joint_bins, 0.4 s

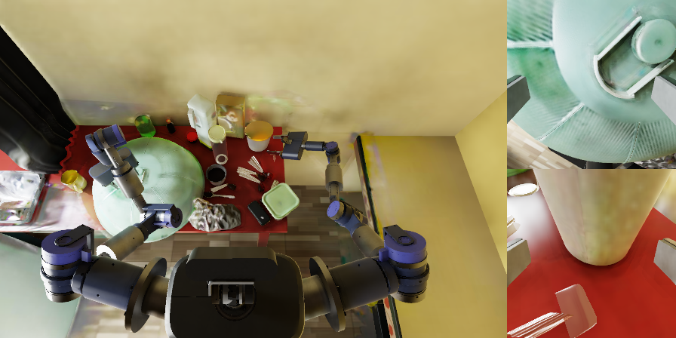R joints 136 -85 -46 -29 40 74 -102, 704 -146 54, 30 85 -44, 94 -35 -2, 90. L joints 40 101 -111 -107 41 144 -14, 423 486 222, 4 3 -100, 66 -75 1, 90. Camera -92 -32 1332, 46 -1 -89, 0 -100 1

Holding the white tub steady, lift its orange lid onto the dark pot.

129 128 127 128 127 127 127 254 128 128 128 128 128 128 128 254
